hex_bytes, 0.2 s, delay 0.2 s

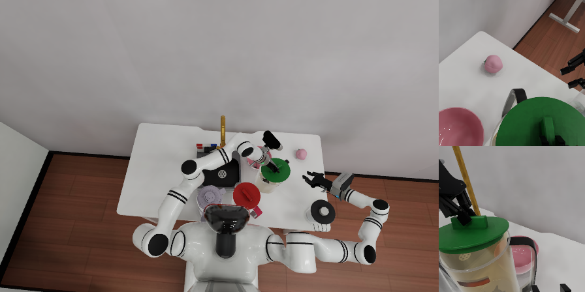R 433 1106 346, -58 56 60, 77 12 63, 28. L 266 1051 370, 55 84 4, 43 -24 -87, 12. Camera 1345, 0 91 42, 100 0 0

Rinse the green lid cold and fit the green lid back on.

80080080080080080085C7E27CB82B7FD7FE808FFF
